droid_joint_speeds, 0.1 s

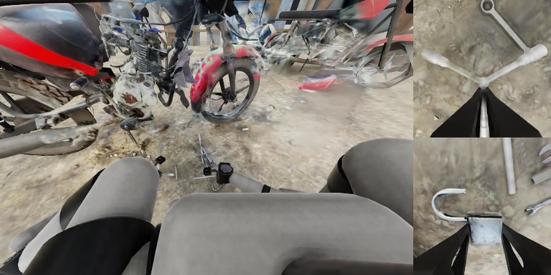R joints -2 20 -55 -101 -69 60 -75, 376 -29 52, -1 -1 -100, 99 -11 -1, 44. L joints 15 59 -4 -109 17 49 -29, 391 362 60, 23 -14 -96, -49 -87 1, 7. Torso joints 31. Base. Camera 63 60 747, 70 0 -72, 0 -100 0

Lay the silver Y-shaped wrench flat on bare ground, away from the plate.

[0.10, -0.26, -0.16, 0.13, -0.15, 0.38, 0.00, 1.00, -0.18, 0.09, 0.01, 0.38, -0.08, -0.26, -0.34, 1.00, 0.000, 0.000, 0.000, 0.00]
